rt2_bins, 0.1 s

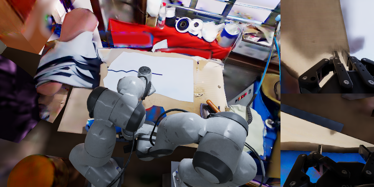R 210 116 65, 13 4 -99, -29 96 0, 88. L 518 52 16, 1 -1 -100, 100 -5 1, 18. Camera -25 55 1163, 44 2 -90, 7 -100 1

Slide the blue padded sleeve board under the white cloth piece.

0 128 128 128 128 128 128 0 128 128 127 128 128 128 254
